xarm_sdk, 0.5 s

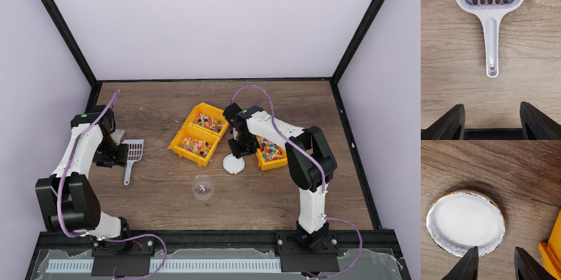R 311 -108 63, 0 0 -100, 30 -96 1, 29. L 240 332 135, -2 0 -100, 0 -100 0, 45. Camera -167 4 965, 52 1 -86, -1 -100 -1
right.set_servo_cartesian([310.7, -108.0, 62.6, 179.7, -0.2, 17.2])
right.set_gripper_position(280)
left.set_servo_cartesian([240.1, 332.3, 134.7, -179.8, 1.0, 0.2])
left.set_gripper_position(440)

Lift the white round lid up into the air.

right.set_servo_cartesian([312.2, -113.3, 17.6, 179.4, 1.1, 17.2])
right.set_gripper_position(287)
left.set_servo_cartesian([240.1, 332.2, 134.7, -179.9, 1.0, 0.3])
left.set_gripper_position(438)
